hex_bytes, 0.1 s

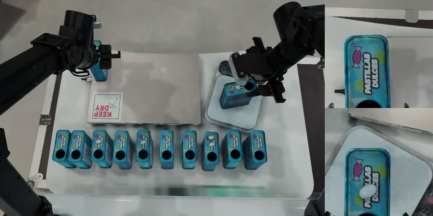R 190 734 342, -41 91 -9, -19 1 98, 55. L -216 743 430, -1 89 46, 100 1 0, 51. Camera 872, -4 93 36, 100 4 0

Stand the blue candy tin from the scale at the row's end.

80B80481C8008008005E88088058268008008006C1
